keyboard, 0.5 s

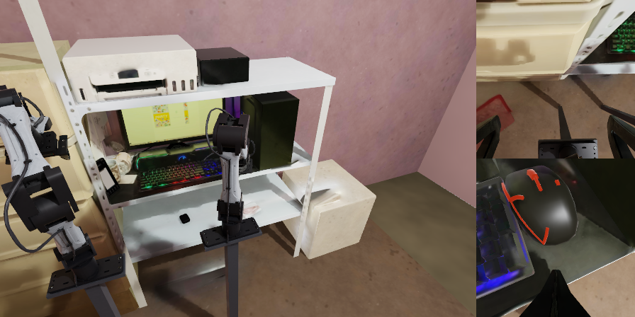R 13 713 993, 2 73 69, 100 1 -4, 0. L -562 425 644, -16 87 46, 95 0 32, 98. Camera 742, 0 55 84, 100 0 0

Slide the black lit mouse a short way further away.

R> a4 f13 w22
